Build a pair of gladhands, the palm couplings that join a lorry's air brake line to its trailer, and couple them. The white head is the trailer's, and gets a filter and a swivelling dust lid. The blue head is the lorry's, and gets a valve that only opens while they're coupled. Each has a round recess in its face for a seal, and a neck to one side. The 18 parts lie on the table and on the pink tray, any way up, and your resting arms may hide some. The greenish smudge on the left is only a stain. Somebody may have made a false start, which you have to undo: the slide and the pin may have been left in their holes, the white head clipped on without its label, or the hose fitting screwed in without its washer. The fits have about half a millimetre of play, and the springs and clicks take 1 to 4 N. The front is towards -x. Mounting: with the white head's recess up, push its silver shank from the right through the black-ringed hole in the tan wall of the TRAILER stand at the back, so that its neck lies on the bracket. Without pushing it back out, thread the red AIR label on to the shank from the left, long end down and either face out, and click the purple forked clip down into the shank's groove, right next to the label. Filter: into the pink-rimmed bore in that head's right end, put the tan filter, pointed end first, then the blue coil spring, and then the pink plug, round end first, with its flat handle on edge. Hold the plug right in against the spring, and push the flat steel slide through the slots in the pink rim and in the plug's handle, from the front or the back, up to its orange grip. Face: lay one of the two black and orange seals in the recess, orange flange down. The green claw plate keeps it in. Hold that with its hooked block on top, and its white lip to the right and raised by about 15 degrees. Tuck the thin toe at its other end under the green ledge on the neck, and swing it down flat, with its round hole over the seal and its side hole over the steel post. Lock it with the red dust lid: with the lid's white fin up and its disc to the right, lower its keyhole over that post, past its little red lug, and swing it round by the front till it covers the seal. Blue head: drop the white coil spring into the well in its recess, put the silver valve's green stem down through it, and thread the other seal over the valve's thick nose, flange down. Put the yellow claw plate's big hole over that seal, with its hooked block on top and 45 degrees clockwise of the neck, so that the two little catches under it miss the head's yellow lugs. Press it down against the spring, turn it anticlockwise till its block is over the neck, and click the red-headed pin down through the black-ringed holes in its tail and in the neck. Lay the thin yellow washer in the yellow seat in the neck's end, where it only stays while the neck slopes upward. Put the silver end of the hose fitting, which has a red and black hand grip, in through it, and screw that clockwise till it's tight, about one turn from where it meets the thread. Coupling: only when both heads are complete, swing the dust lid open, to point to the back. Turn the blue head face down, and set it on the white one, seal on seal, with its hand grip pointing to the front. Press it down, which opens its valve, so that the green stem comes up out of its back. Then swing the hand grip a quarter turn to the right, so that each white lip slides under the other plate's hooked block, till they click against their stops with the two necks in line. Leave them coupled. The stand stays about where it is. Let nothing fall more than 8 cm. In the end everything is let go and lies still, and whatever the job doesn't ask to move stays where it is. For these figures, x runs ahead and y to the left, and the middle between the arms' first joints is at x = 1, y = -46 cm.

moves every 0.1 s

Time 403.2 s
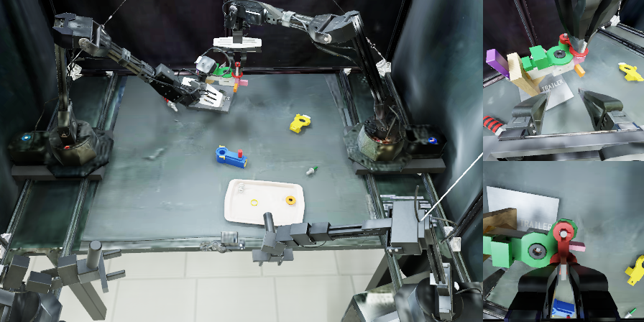C549 R498719536499600491400499503006 L481732526549553569582499442059

R495500501499512501495
R494500501499516501495
R493500501499517501495
R493500502499517501495
R493499502499517501495
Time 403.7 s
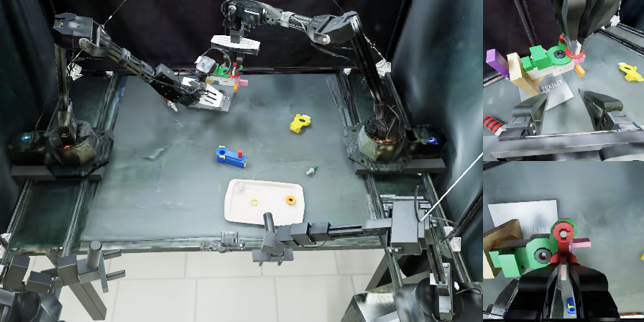C549 R496719536496600491404499528006 L481732526549553569582499442059

R494500503499517500495
R493499503499517501495
R494499503499517501495
R494500504499517501495
R494499504499517501495
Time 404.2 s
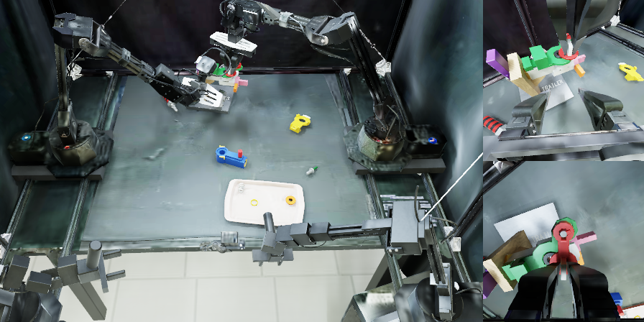C549 R493719538493599492415499552006 L481732526549553569582499442059

R494500505499517501495
R494500504499518501495
R495499505499518500495
R495499506499517500495
R495499505500517501495
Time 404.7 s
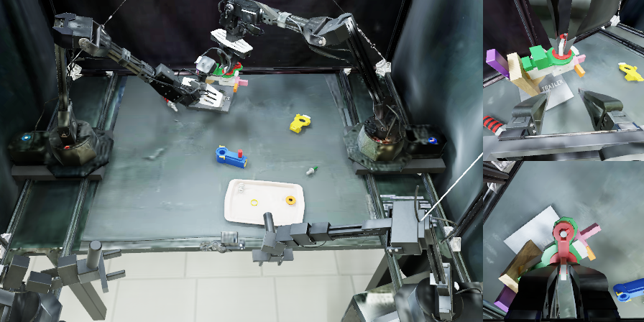C549 R490719540491599493432499573006 L481732526549553569582499442059

R497500504500511501495
R499499502500505501495
hold
hold
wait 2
R500499500500500500515
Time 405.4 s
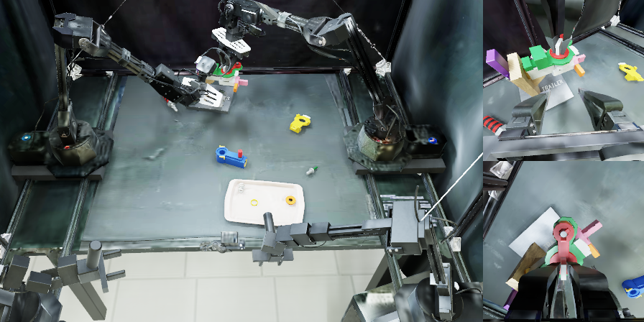C549 R489719540490599494437498578007 L481732526549553569582499442059

R500500500500500500515
R501500500499500500511
hold
R503500502
R503500502
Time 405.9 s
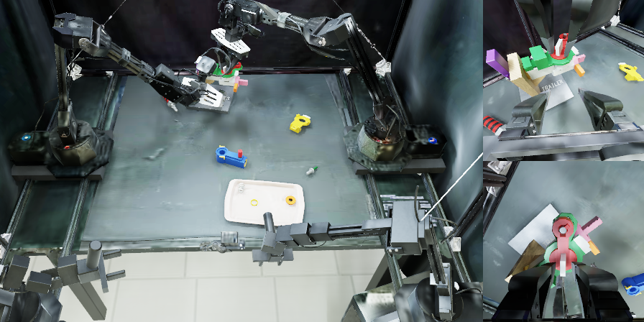C549 R489719539489599493437499578019 L481732526549553569582499442059

R503500502
R503500503
R503500502
R503500503
R502500502
R502500502
R502500502
R502500502
R502500502
R502500502
R502500502
R502500502
R502500502
R502500502
R502499502
R501499502
R501500502
R501493502 L505496495498505502474
R501486502 L511491489496510503474
R500481502 L516487483494515503484
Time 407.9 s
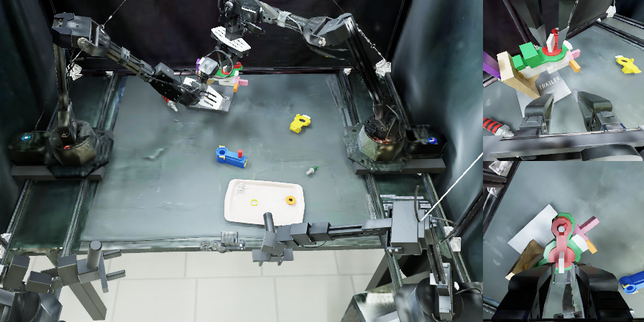C549 R489717539490599493437499578019 L483732523552558563576502435035

R500479502 L519482480494518501500
R501477503 L519482478495520500500
R503476504501500501500 L517483478495520500500
R509471508502499504527 L515485480496517499500
R515465511502499508527 L513487483497515498500
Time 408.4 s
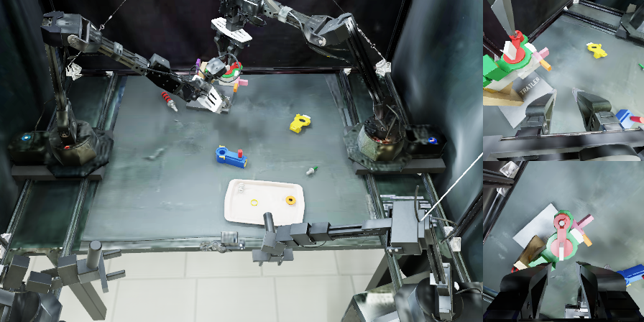C549 R490708540489599493436498577037 L489730512565565541554499416033

R520456513503499511516 L511487484498513498500
R516465510503500508500 L508488491499509498500
R519469505504497511500 L509489487498511498500
R523469500505492515500 L510489481498515497500
R518472501505494513500 L509488485498512496500
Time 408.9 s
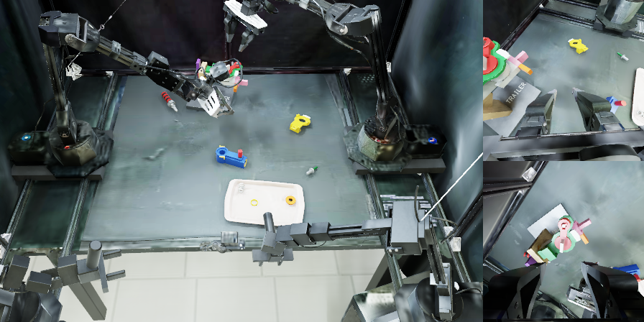C549 R497696542475597496432485572045 L492729505570566527537498407033

R519476499506495514500 L508489482499514496500
R519480493507492516500 L507492477500517497500
R520480488510490518500 L506494471500521496500
R520484487511491518500 L505496469500522495500
R517490485512491518500 L503498468499521494500
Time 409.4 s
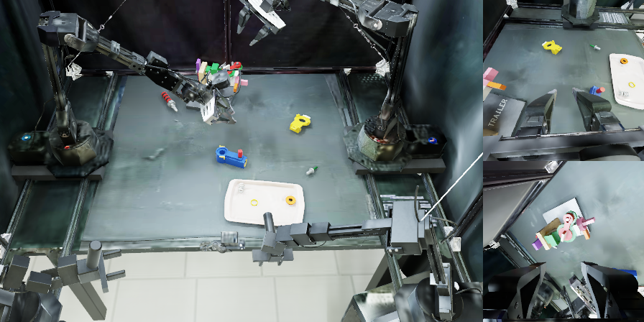C549 R505688539454588504430461560045 L495729494576564505508499400033

R514495482513491517500 L501500468497518493500
R512501481514491516500 L499505467497518493500
R510505480515492515500 L498507466498519492500
R507511478516491513500 L495512465498519492500
R504515476517491512500 L493514463498519491500
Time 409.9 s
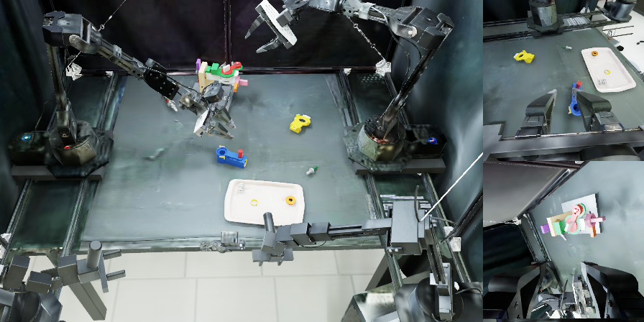C549 R510688530432572515436431534045 L494732478581555478474500403033

R502520474518491510500 L500518467498515493500
R501525474518492509500 L507521471497511495500
R498529473519491507500 L506515481497506497500
R498533473519492504500 L505503491498502497500
R498524482512495502500 L505496498
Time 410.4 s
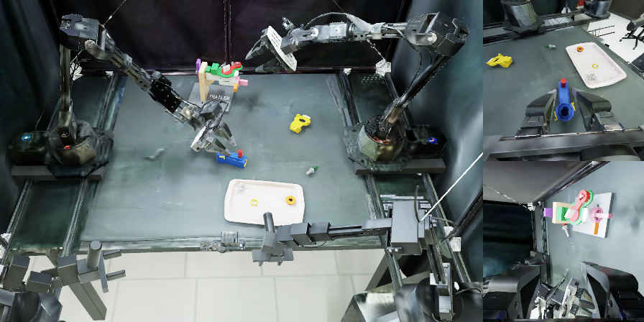C549 R510698518422558523441419503045 L494739470579551467462500407033

R498525481512495500500 L504495500
R499530480515494499500 L504495499
R498526481512494498500 L504495499
R498528479512494497500 L504495499
R499534479515494495500 L504495499
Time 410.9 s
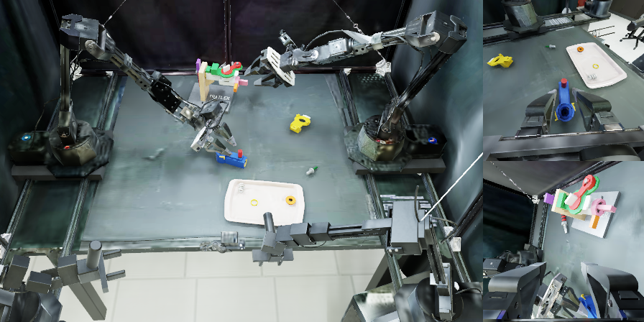C549 R509706510420553528442421482045 L494739470579551468462500407033

R499531481513494495500 L504495499
R499531479513493494500 L504495499
R500535478515493492500 L503496499
R500529481512494493500 L502497499
R501530478513493493500
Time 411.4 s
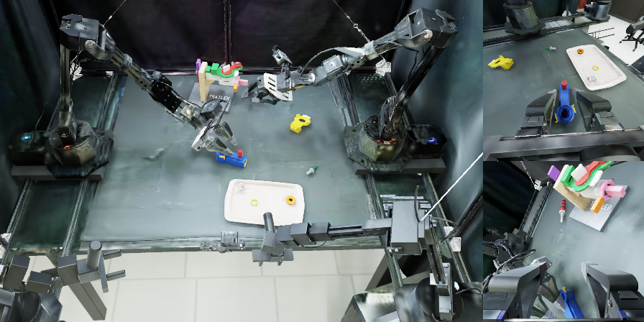C549 R507716501420552529440431460045 L495738470580550467462500407033

R503533478516493492500
R503527482512494493500
R503526479512493493500
R505531479515493492500
R505534471519490491500
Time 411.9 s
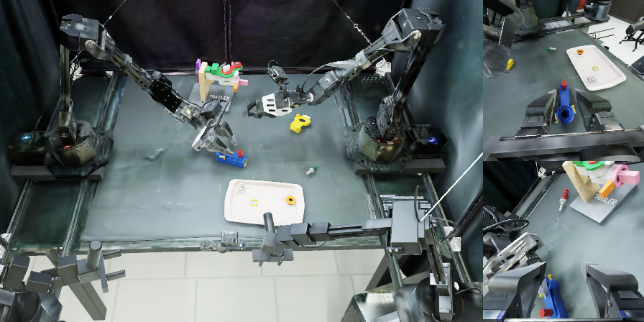C549 R507725491421553532440447440045 L495738469580550467462500407033

R506533469520489491500
R507532471520489491500
R508531472520489491500
R509531471520489492500
R510530470520488492500
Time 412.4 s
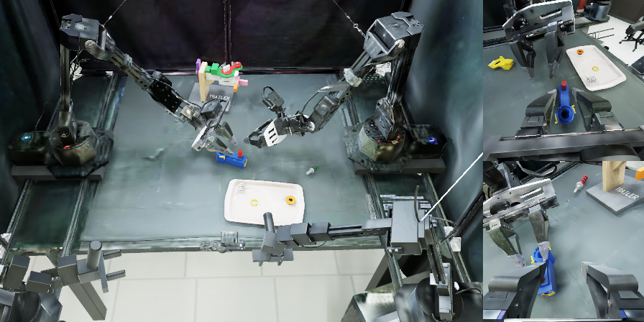C549 R507736477421552533449474418045 L495738469580550467462500407033

R509527472518489494500
R507523476515491495500
R506519481512493496500
R503514485509495497500
R499513491507496498500
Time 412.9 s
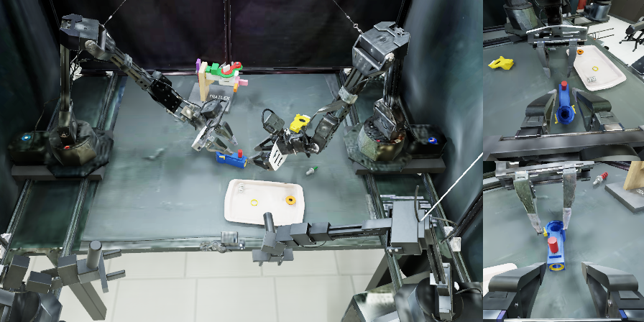C549 R509743468420551532458492410045 L495738469580550467462500407033

R496512495505497499500
R495511498504498499500
R495510499504498499500
R496510499503498499500
R496510500503499499500
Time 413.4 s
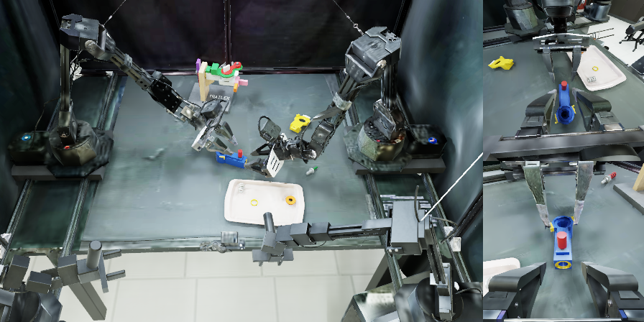C549 R507746465419550531462497407046 L495738469580550467462500407033

R496509500503499499500
R497507501503499499500
R499505502
R500504503
R501504503
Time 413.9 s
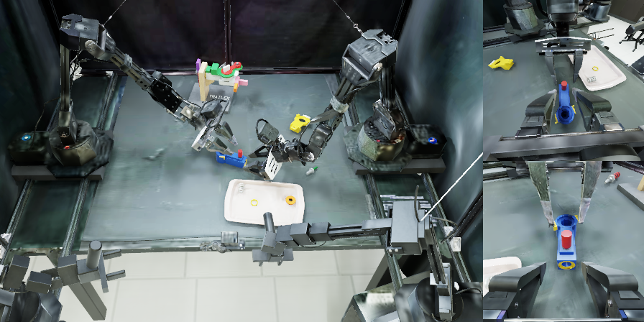C549 R506748464419550531464498407046 L495738469580550467462500407033

R501503504
R502503503
R502503503
R501503504
R501503504
R501503504
R502503503
R502503503
R501503504
R501503503
R501503503
R501503503
R501503503
R501503503
R501502503
R501502503
R501502502
R501502502
R501502502
R501501502
R501501502
R501502501
R501502501
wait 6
R495504503 L504502499
R490506504 L507505497
R491505503 L507504497
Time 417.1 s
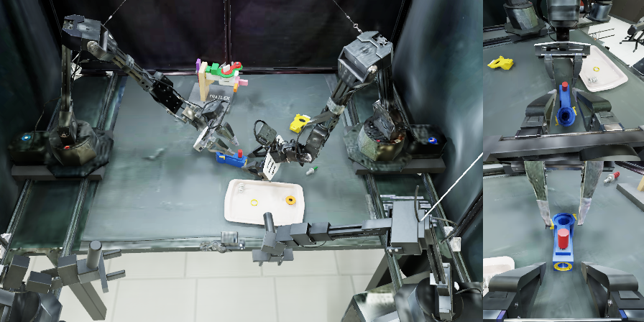C549 R504750466420550532463501407046 L496738469581550467463499407033

R491505502 L507504497
R490504501 L507503496
R490505502 L506503496
R491504501499501501500 L505503496
R494502500 L506503497
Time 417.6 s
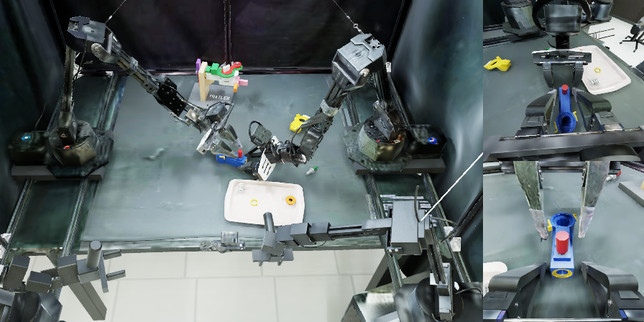C549 R501752468420550532463501407046 L498740468580550467463499407033

R496499498 L507503498
R497498499 L508503497
R498498499 L506502496
R498499499499501500475 L503501497
R498499499499501500475 L501501498
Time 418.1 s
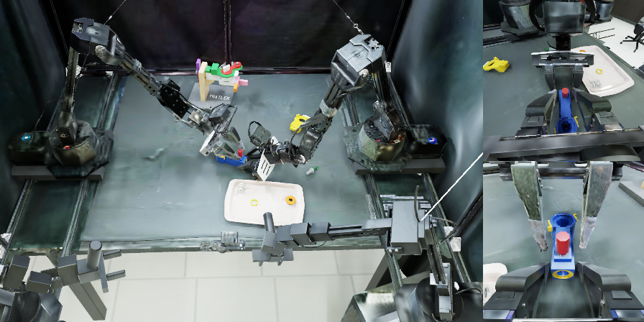C549 R501752468420550533462500407031 L500741467580550467463499407033

R499498499499500500485 L501500499
R499499499499500500494
R499499499499500500494
R499498499500500500494
R499498499500500500504
R499498498
R499498498
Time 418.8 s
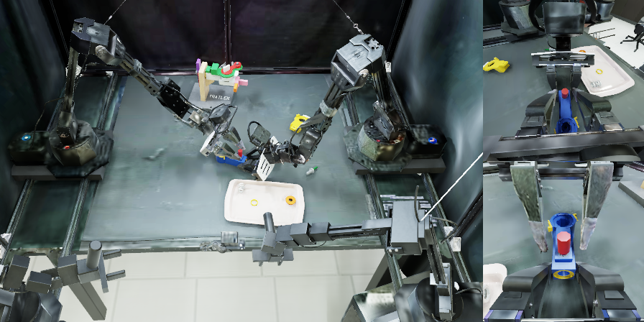C549 R501752468420550533462501407027 L501741467580550467463499407033

R499499498
R499498498
R499498498
R499498498
R499498498
R499498498
R499498498
R499498498
R499498498
R499498498
R499498498
R499498499
L500501501500500501467
R499498498 L500501500500500501467
R499498498 L500500500500500500480
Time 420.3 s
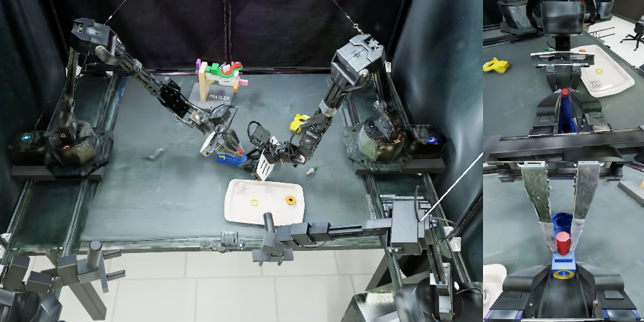C549 R501752468420550533462500408027 L501741467580550467462500407012

L500500500499500500488
R499498498 L500500501499500500488
L500500500499500500488
hold
R499498499
R499498498
R499498499
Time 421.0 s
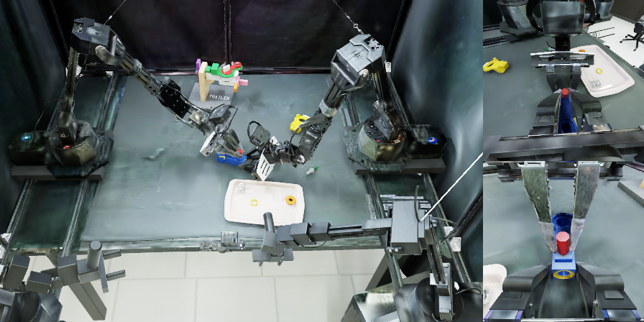C549 R500752468420550533462500408027 L501741467580550467462500408012

R499498499
R499498499
R499498498
R499498498
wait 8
L500496500
L500494500
L500491500
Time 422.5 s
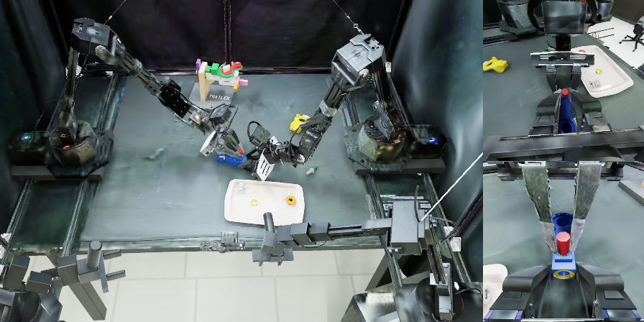C549 R500752468420551533462500407027 L501741467580550467462498407012

L500488500
L501486501
L501485501
R501502501 L501483501
R501502501 L502481501
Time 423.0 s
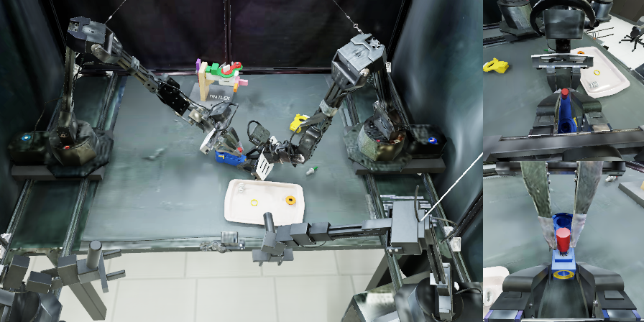C549 R500752467420550533462500407027 L500738467579551466462498408012

R501502500 L501486501
R501502501 L502489501
R501502501 L501491501
R501502501 L501491501
R501502501 L501492501
R501502500 L501492501
R501502500 L501492501
R501502501 L501492501
R501502500 L501492501
R501502501 L501492501
R501502501 L501492501
R501502500 L501492501
R501502501 L501492501
